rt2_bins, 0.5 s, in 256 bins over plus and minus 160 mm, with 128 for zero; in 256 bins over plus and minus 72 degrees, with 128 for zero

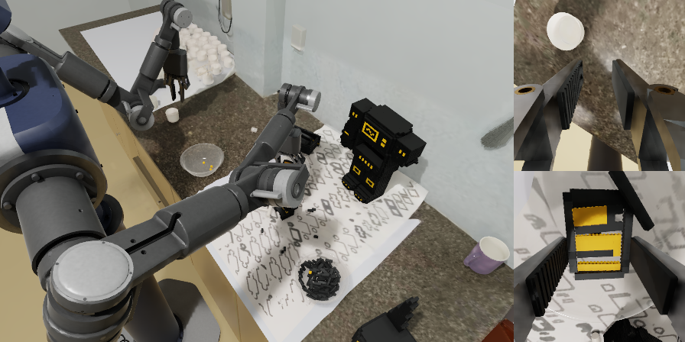R 626 -52 47, 11 1 -99, 54 -84 5, 52. L 453 416 141, -8 3 -100, 66 -75 -7, 26. Camera 83 -656 933, 38 55 -74, 83 -56 0

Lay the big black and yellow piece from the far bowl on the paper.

0 128 129 144 128 128 128 90 128 128 128 128 128 128 156
